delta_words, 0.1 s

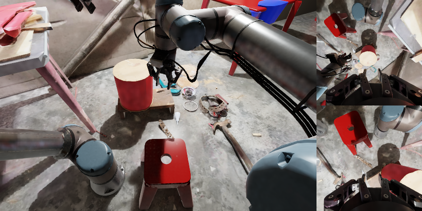R 22 413 507, -2 100 2, -92 -3 40, 47. L -216 131 520, 19 88 43, -91 0 41, 40. Camera 733, 0 73 68, 100 0 0

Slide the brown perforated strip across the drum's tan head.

R right 7 down 71 tipaway 5 ccw 26 tipright 1 close 1 L tipaway 0 close 1
